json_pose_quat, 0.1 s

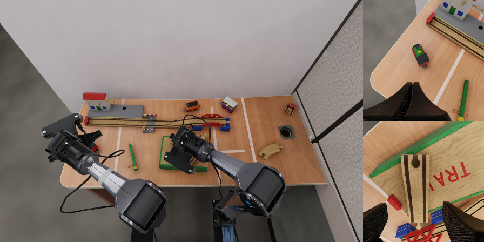R 204 -37 127, 25 -15 -96, 54 84 0, 66. L 187 356 219, 39 25 -88, 54 -84 0, 1. Camera -130 13 921, 50 -1 -86, -2 -100 0
{"right": {"position": [0.204, -0.037, 0.127], "rotation": [0.141, 0.280, 0.949, -0.039], "gripper": 0.066}, "left": {"position": [0.187, 0.356, 0.219], "rotation": [0.069, -0.931, -0.274, -0.230], "gripper": 0.001}}

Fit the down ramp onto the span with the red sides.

{"right": {"position": [0.209, -0.041, 0.106], "rotation": [0.142, 0.280, 0.949, -0.038]}, "left": {"rotation": [0.070, -0.931, -0.274, -0.230]}}
